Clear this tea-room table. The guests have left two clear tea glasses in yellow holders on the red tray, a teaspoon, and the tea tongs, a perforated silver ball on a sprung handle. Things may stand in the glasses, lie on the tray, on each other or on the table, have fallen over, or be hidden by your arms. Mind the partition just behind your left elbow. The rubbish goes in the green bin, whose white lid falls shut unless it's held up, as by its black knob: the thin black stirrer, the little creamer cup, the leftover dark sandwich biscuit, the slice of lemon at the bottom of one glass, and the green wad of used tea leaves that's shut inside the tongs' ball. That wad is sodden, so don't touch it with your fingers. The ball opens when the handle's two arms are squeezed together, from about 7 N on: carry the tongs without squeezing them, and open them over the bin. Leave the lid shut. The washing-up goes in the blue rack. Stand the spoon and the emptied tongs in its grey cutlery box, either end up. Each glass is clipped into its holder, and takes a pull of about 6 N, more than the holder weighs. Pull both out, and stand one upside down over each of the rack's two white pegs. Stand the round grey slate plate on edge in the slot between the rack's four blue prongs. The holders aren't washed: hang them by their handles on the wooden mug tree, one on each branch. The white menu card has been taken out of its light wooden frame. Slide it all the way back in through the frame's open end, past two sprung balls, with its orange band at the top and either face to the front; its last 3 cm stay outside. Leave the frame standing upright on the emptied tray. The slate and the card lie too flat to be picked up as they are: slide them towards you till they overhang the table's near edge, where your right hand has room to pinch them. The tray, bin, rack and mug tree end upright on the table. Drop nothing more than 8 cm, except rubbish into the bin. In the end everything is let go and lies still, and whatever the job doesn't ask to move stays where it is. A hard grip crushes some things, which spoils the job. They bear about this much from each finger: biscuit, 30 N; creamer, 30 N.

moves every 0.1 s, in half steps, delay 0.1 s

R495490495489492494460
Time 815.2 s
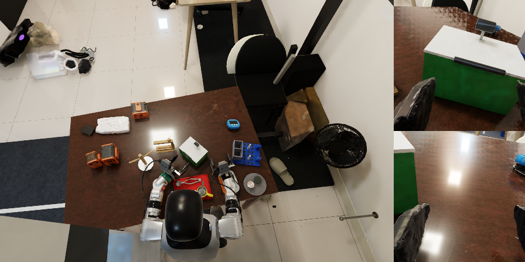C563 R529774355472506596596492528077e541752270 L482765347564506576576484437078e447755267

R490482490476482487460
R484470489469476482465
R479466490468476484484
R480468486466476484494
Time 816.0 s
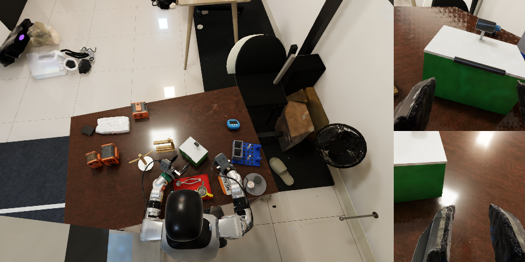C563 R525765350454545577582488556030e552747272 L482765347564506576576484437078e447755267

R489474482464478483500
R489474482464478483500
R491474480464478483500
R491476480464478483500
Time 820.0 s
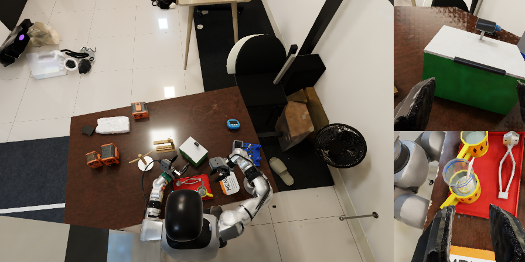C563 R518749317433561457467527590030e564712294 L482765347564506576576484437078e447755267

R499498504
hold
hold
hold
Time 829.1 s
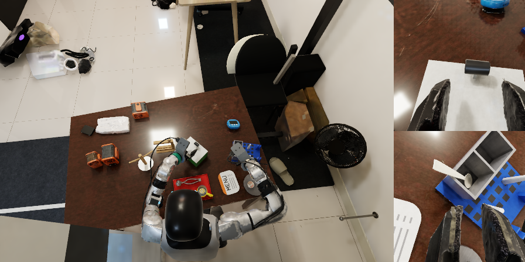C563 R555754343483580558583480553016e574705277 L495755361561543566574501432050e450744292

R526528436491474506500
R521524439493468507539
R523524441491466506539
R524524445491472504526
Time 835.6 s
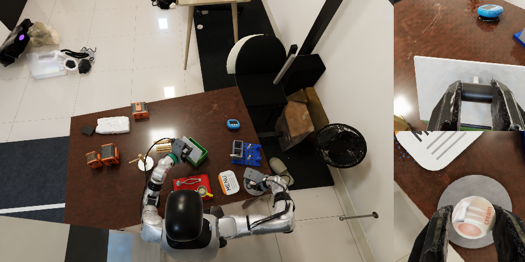C563 R568761315463590524547496588034e574693268 L491746356562541567573501431028e447743291

L488506490
L491506494
L494506497
L494508497
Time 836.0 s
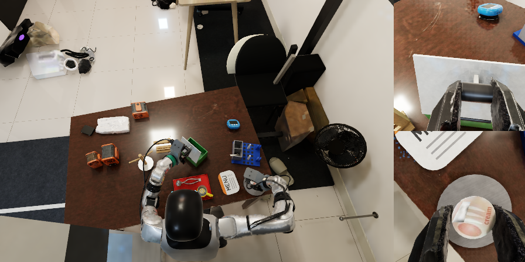C563 R568761315463590524547495588034e574693268 L490746355562541567573501432028e446744291

L494508497
L494506497
L494506499
L496506499
L496506499
L496506499
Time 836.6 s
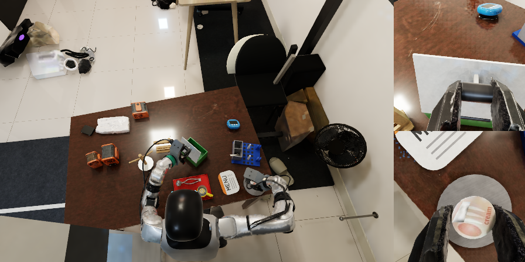C563 R568761315463590524547495588034e574694269 L490746355562541566573500431028e446744291

L498506500
L498506500
L498506500
L498504500
R478492520501496506500 L498504500
R456484539500492512500 L498504500
R443478555501488514500 L498504500
R462484540501492508500 L498504500
R463484538501492508500 L498504500
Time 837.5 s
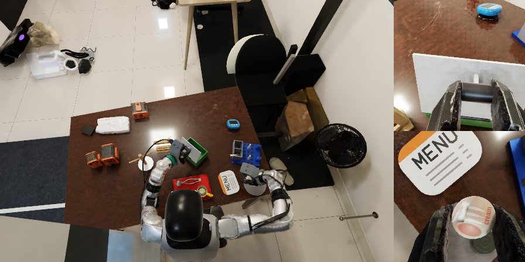C563 R559758322453585523543499590034e575700271 L490746355562541566573500431028e446744291

R456480543500490510500 L498504500
R441476556501488514500 L498504500
R462482540501492508500 L498504500
R463486538501492508500 L498504500
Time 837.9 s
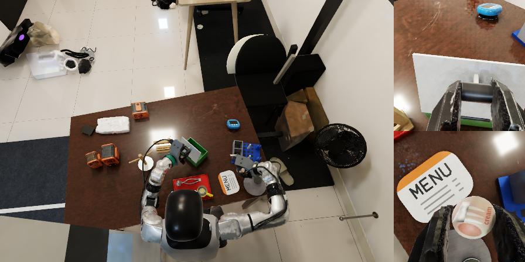C563 R551754331445581521538501593034e574706277 L490746355562541566573500431028e446744291

R456486541500492510500 L498504500
R437482554501488514500 L498504500
R459488535501492508500 L498504500
R457494535503494509500 L498504500
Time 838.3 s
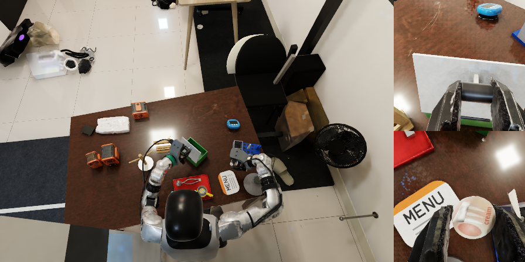C563 R543751337438576519533504594034e572711283 L490746355562541566573500431028e446744291

R447496537506494511500 L498504500
R428494550507492518500 L498504500
R451494534506494511500 L498504500
R452498532508496510500 L498504500
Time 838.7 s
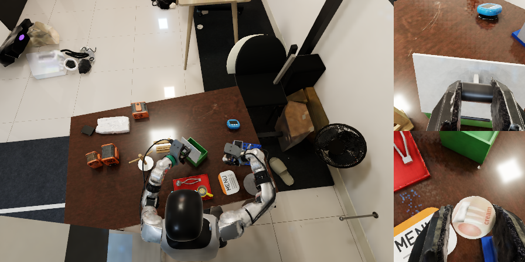C563 R533751344430570518530505595034e567715290 L490746355562541566573500431028e446744291

R439500534512494512500 L498504500
R417500542513492517500 L498504500
R443498532512494512500 L498504500
R444502528512496510500 L498504500
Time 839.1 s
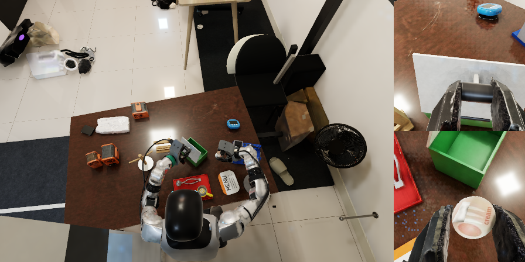C563 R525753349425563519529505596034e562719294 L490746355562541566573500431028e446744291

R433504531516496513500 L498504500
R412508535517494517500 L498504500
R436500529514496513500 L498504500
R438504527514496513500 L498504500
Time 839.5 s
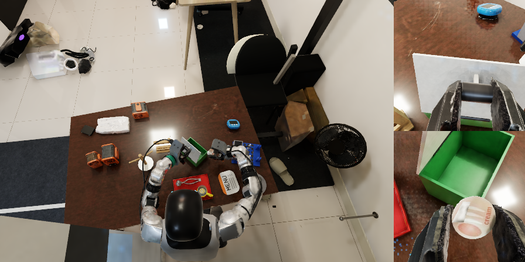C563 R514756354419554523528502596034e555724298 L490746355562541566573500431028e446744291

R432510528516496513500 L498504500
R426512527516494515500 L498504500
R456514520513496506500 L498504500
R475520512510496502500 L498504500
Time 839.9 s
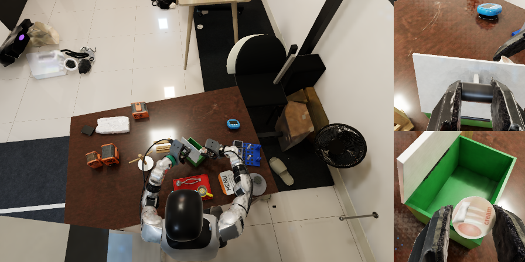C563 R505761358416547526529499596034e548727301 L490746355562541566573500431028e446744291

R483510505508494499500 L498504500
R481498503506494499500 L498504500
R484486501506494499514 L498504500
R480486500504492499514 L498504500
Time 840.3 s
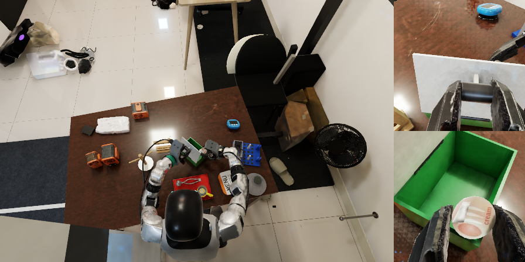C563 R506764358416547527530498595037e545728302 L490746355562541566573500431028e446744291

R480486498504492499510 L498504500
R482488499504494499500 L498504500
R486490499504494501500 L498504500
R490494500 L498504502
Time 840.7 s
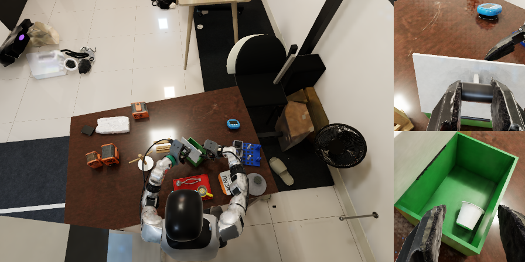C563 R504762358415546526528497596047e545728302 L490746355562541566573500431028e446744291

L498504500
R505486497 L498504500
R511476496 L498504500
R515468495 L498504500
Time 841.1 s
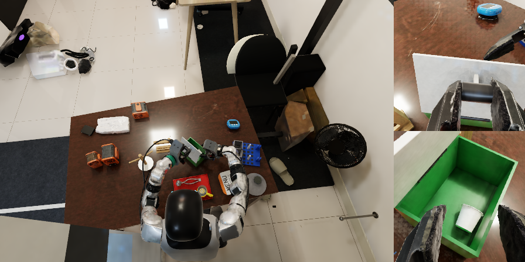C563 R505761358416548526527495596047e547727302 L490746355562541566573500431028e446744291

R513466494 L498504500
R529480475496500499500 L498504500
R543496455493500495500 L498504500
R553504445493500493500 L498504500
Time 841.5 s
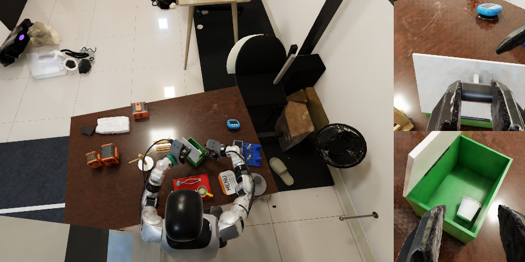C563 R511759354418551525527496596047e554726298 L490746355562541566573500431028e446744291

R547502443493498493500 L498504500
R549500444493498493500 L498504500
R551500444493500493500 L498504500
R554500447493500493500 L498504500
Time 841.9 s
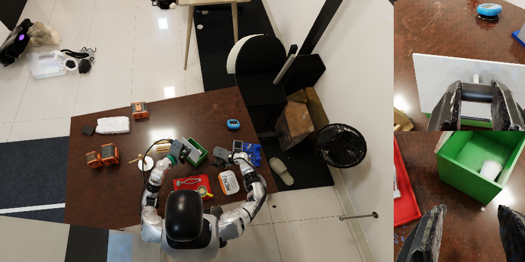C563 R521761343422559520525499597047e564724290 L490746355562541566573500431028e446744291

R556500449494500491500e535490453 L498504500
R557500453494500491500e531488455 L498504500
R564502459496502487515 L498504500
R572504464497504483515 L498504500
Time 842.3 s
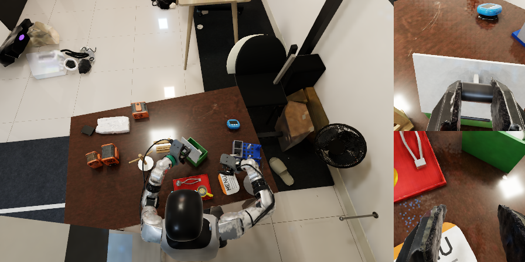C563 R530763334425564517525503597050e569722283 L490746355562541566573500431028e446744291

R569504466497504485509 L498504500
R570504470497506483500 L498504500
R576506473495506483500 L498504500
R575506477495508483500 L498504500
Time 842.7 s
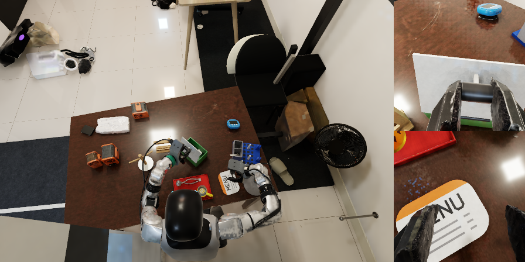C563 R542765328434573515527504596061e573717277 L490746355562541566573500431028e446744291

R582506482495510481500 L498504500
R592508486496512477500 L498504500
R594510487496512475500 L498504500
R596510487494512475500 L498504500
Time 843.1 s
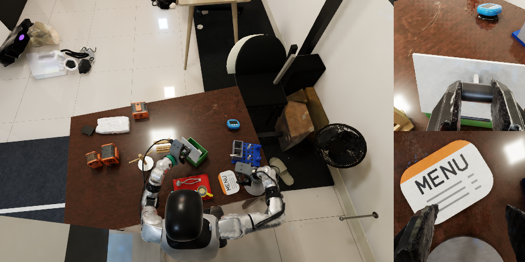C563 R555766324444581515530504595061e575714274 L490746355562541566573500431028e446744291

R598510487495512473500 L498504500
R594512489494514475500 L498504500
R571508490495510481500 L498504500
R561506491495510485500 L498504500
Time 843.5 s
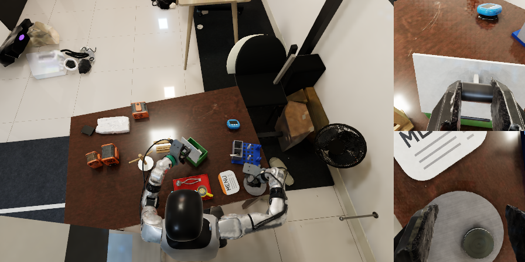C563 R569768322456588515536502593061e575713274 L490746355562541566573500431028e446744291

R555506490495508485500 L498504500
R553508489494510487500 L498504500
R547508490496508489500 L498504500
R540506491497508491500 L498504500
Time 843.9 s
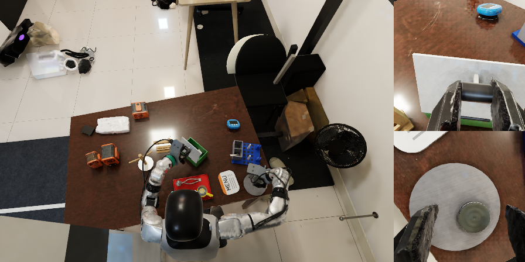C563 R575769322462591514538501592061e575713275 L490746355562541566573500431028e446744291

R534504490497506491500 L498504500
R530504491497506491500 L498504500
R530504493497506491500 L498504500
R530504493497506493500 L498504500
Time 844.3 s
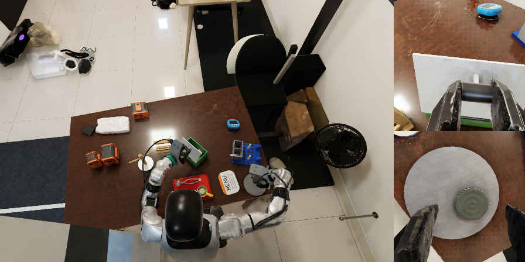C563 R579769321466593514540500592061e574713275 L490746355562541566573500431028e446744291

R530504491497506493500 L498504500
R524504490497506495500 L498504500
R518502491497504495500 L498504500
R511500494 L498504500
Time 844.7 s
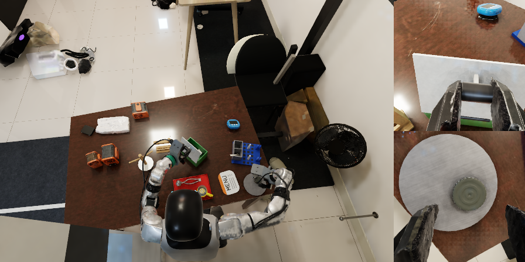C563 R581770321468594514540500591061e574714276 L490746355562541566573500431028e446744291

R511502494 L498504500
R511500494 L498504500
R511500494 L498504500
R509500496 L498504500
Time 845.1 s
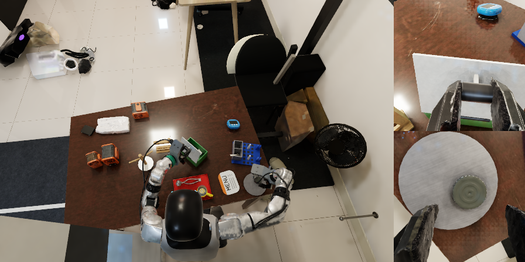C563 R582770321469594514541500591061e574714276 L490746355562541566573500431028e446744291

R507500495 L498504500
R505500497 L498504500
L498504500
L498504500
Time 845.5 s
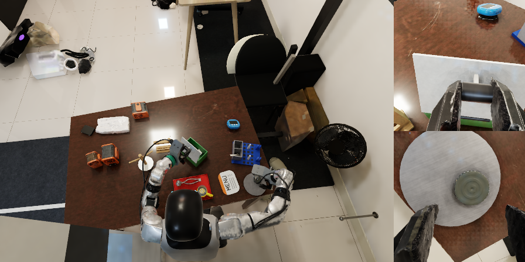C563 R583770320470594513542501591061e574714276 L490746355562541566573500431028e446744291

L498504500
L498504500
R495516503502504502500 L498504500
R490534508501508504500 L498504500
R486546510501512506500 L498504500
R486548508501512504500 L498504500
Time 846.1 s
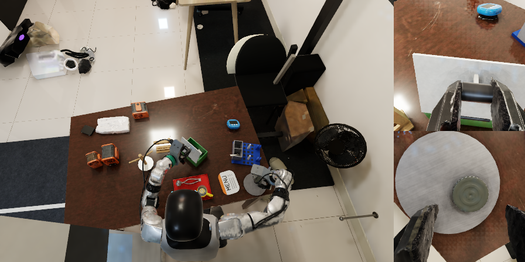C563 R581773321468593515544500590061e574716276 L490746355562541566573500431028e446744291

R491538504500508502500 L498504500
R493528503 L498504500
R496516499 L498504500
R496508499 L498504500
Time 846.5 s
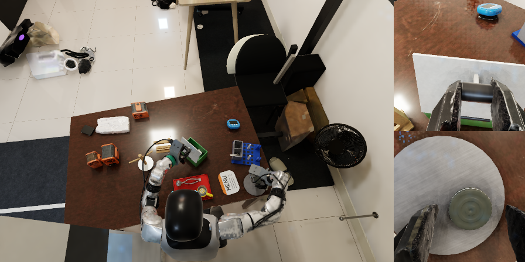C563 R580778322468593517548501587061e572719277 L490746355562541566573500431028e446744291

R496504499500500500494 L498504500
R498504498500500500494 L498504500
R498504498498500502488 L498504500
R496502499500500502488 L498504500
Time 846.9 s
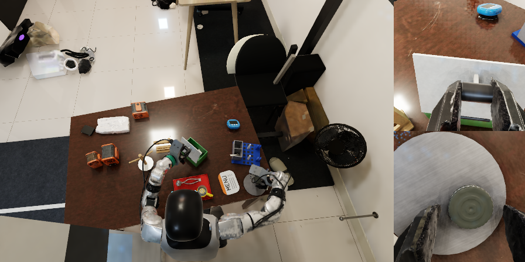C563 R580779322468593518549500587053e572719277 L490746355562541566573500431028e446744291

R496502499500500500488 L498504500
R498504498500500500488 L498504500
R498500502500500500488 L498504500
R500500502500500500489 L498504500
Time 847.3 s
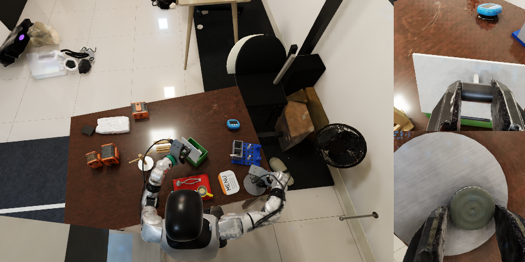C563 R580779322468593517549500587038e572719277 L490746355562541566573500431028e446744291

R498500502500500500490
R500500500500500500494 L498504500
R500500500500500500494 L498504500
R500474500500500500494 L498504500
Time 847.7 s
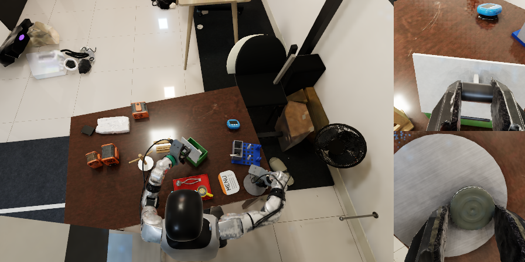C563 R580779322468593517549500587038e573719277 L490746355562541566573500431028e446744291

R500446500500500500504 L498504500
R496426501 L498504500
R491422504 L498504500
R491450504 L498504500
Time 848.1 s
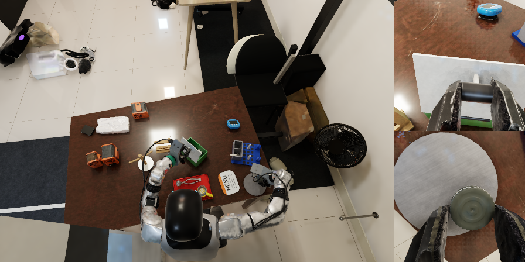C563 R581769321470594517549500587038e574714275 L490746355562541566573500431028e446744291

R493476505 L498504500
R493494503 L498504500
R497496504 L498504500
R497496504 L498504500
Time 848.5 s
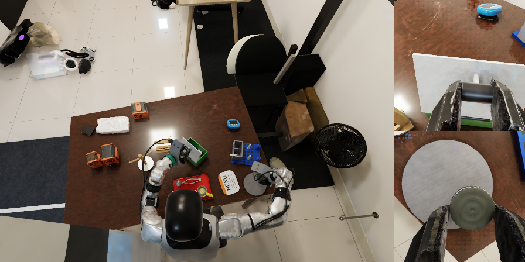C563 R581767321469594516549501587038e575711274 L490746355562541566573500431028e446744291

R499496504 L498504500
R497496504 L498504500
L498504500
L498504500
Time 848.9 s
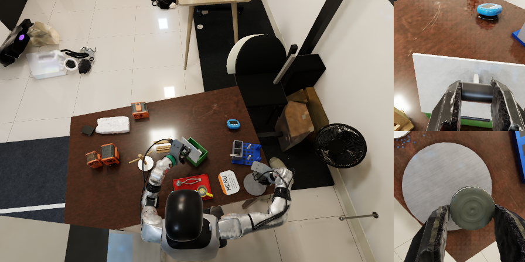C563 R580766322469593517549500587038e575711274 L490746355562541566573500431028e446744291

L498504500
L498504500
R479488516503498505500 L498504500
R457476535508494510500 L498504500
R438468548512492514500 L498504500
R451478536508494512500 L498504500
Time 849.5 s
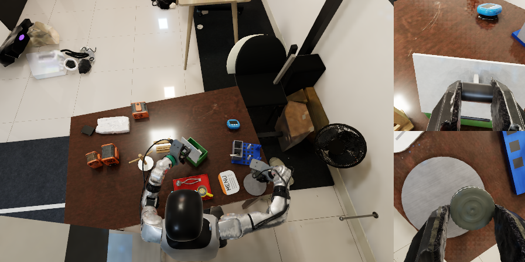C563 R575763327464591520547499588038e575711276 L490746355562541566573500431028e446744291

R449478533508494510500 L498504500
R444472539510492512500 L498504500
R434466549514490515500 L498504500
R450476538510494512500 L498504500
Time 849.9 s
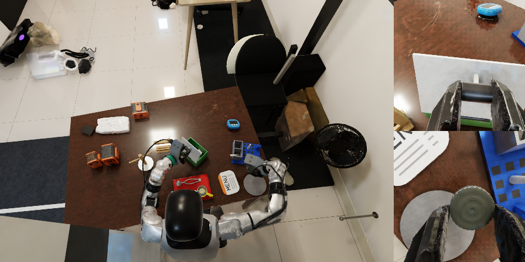C563 R567759332458588523544497590038e574711278 L490746355562541566573500431028e446744291

R451476536508494510500 L498504500
R444472541508494510500 L498504500
R432468549512490512500
R456482531507494507500 L498504500
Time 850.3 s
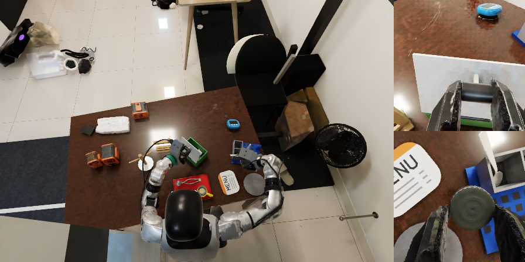C563 R558754340451582528542495591038e572712282 L490746355562541566573500431028e446744291

R452486528506492509500 L498504500
R445486533508492510500 L498504500
R429482542510490514500 L498504500
R428490540510492514500 L498504500
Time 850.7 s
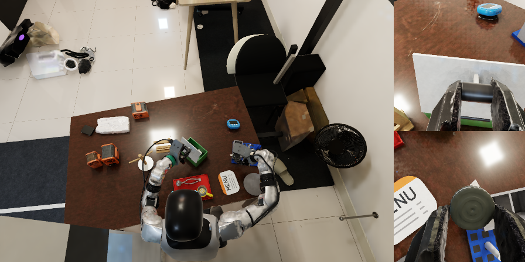C563 R548750345443577529538494592038e569714287 L490746355562541566573500431028e446744291

R424496537510492514500 L498504500
R425500533510492514500 L498504500
R424504529509492516500 L498504500
R420510524507492516500 L498504500
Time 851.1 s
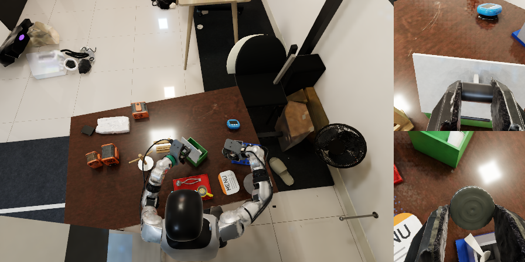C563 R533750352433568530535493594038e564718293 L490746355562541566573500431028e446744291

R416512523507490518500 L498504500
R442504518508492512500 L498504500
R442508516508492512500 L498504500
R434512515508490512500 L498504500
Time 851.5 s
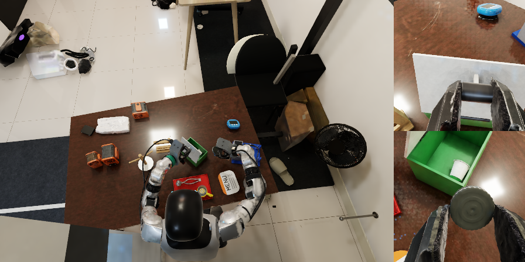C563 R523752354426561529532495595038e559722296 L490746355562541566573500431028e446744291

R414520515507488516500 L498504500
R439512513508492512500 L498504500
R439516511508492512500 L498504500
R434520515508490512500 L498504500
